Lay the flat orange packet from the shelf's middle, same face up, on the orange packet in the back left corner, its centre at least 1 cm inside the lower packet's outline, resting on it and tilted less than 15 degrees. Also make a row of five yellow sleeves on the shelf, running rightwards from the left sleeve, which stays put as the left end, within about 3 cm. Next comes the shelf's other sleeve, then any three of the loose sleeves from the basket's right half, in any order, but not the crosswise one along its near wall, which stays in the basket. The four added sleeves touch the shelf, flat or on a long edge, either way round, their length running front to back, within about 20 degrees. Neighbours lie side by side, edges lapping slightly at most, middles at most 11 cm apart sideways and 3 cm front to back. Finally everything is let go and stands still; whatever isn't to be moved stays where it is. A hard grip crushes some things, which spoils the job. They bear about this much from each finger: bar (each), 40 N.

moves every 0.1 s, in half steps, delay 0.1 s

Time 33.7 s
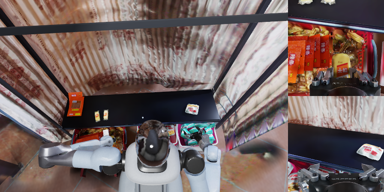C559 R586811363474558577595501531104e582771217 L425851352493594532598501518040e368726293

L500436611504506500500
L495460617504506500500
L491480631504508500500
L488488641504506500500e511544561
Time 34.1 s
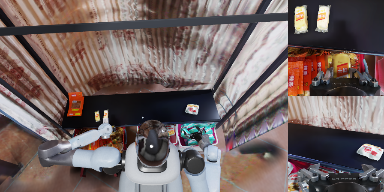C559 R586811363474558577595501531104e582771217 L426841372496594533599500513040e369727296

L487494642504506502500e517552566
L489502634502504501500
L490518608501502498500
L492528587501502498500
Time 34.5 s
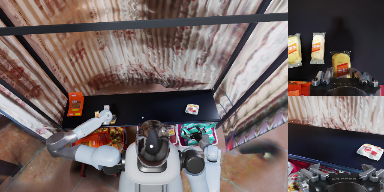C559 R586811363474558577595501531104e582771217 L424841398497594534600500507040e372735309

L490538557
L494540539
L496540522
L498540514
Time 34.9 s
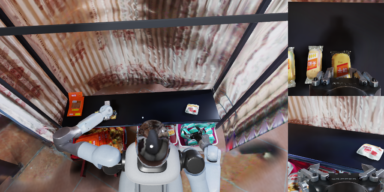C559 R586811363474558577595501531104e582771217 L423847410498594535600500506040e376740317

L500530509
L500520504
L501510503e502494510
Le501490507
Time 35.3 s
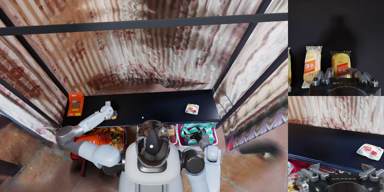C559 R586811363474558577595501531104e582771217 L423853411498594534600500507040e377742319

hold
hold
L502498501500500500514
L502498501500500500511
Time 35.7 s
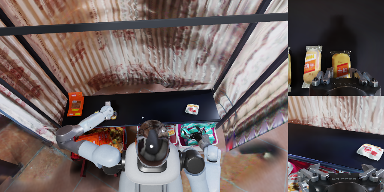C559 R586811363474558577595501531104e582771217 L423853411497594534600500507041e377741320

L502498501502500501514
L503498499500500500508
L503500499500500500505
Le500490504
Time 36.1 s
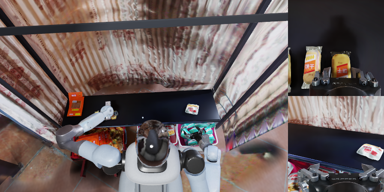C559 R586811363474558577595501531104e582771217 L423853412497594535600500507055e377741321

Le500490504
hold
hold
L502484496
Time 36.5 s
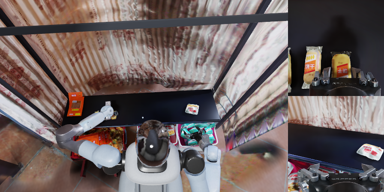C559 R586811363474558577595501531104e582771217 L423853412497594535600501507055e377740321

L501468494500498500500
L497442483500494500500
L499426475501490498500
L497444441503490499500
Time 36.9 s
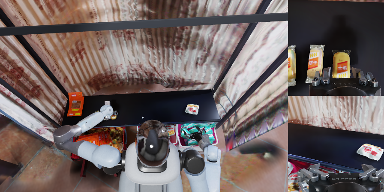C559 R586811363474558577595501531104e582771217 L423845408496594534599500511055e375737317

L496468412502490501500
L494500373498490499500
L496518361498492499500
L494530351496492498500
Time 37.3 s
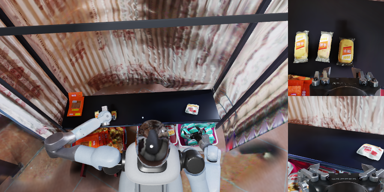C559 R586811363474558577595501531104e582771217 L420839391493593535598500519055e371731304

L499532349496490498500
L496534354498490499500
L500536356496490498500
L499538358496490498500
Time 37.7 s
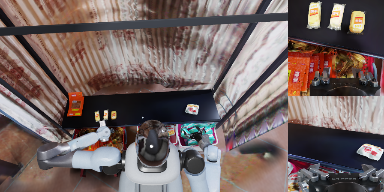C559 R586811363474558577595501531104e582771217 L418845364490593535597500526055e368724290

L500540360496490498500
L500538376494492499500
L498532393494492499500
L499520428498494499500
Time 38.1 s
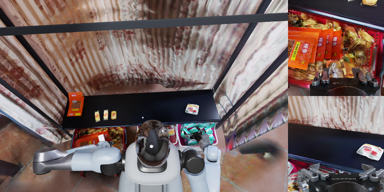C559 R586811363474558577595501531104e582771217 L418852340489593534595500532055e368720284

L498514448
L500506476
L500504487
hold
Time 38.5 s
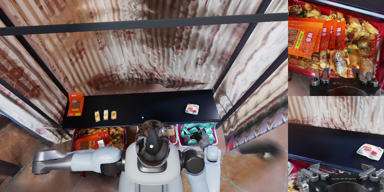C559 R586811363474558577595501531104e582771217 L418854332488594533594500533055e368719283

hold
hold
hold
hold
hold
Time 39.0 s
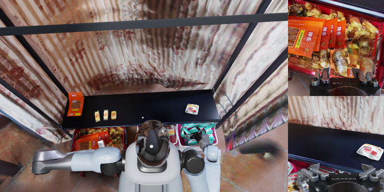C559 R586811363474558577595501531104e582771217 L418854332488594533594500534055e368719283

hold
L497514505500496500505
L496526509500492500505
L488554516499486502506
L483576523499482502500
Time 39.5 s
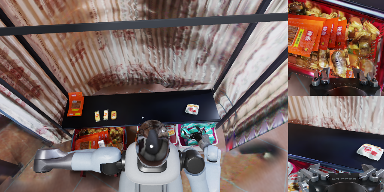C559 R586811363474558577595501531104e582771217 L418858333487594533593499538059e368722287

L483574523499490502500
L481564517
L483552512
L487544509
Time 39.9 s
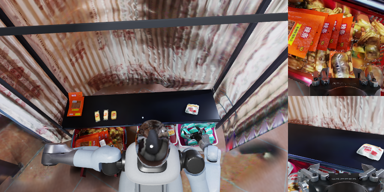C559 R586811363474558577595501531104e582771217 L416871338485594532590500543061e369733295

L490530506500498500494
L492520503500498500494
L494510499499500502488
L496504498497500501488
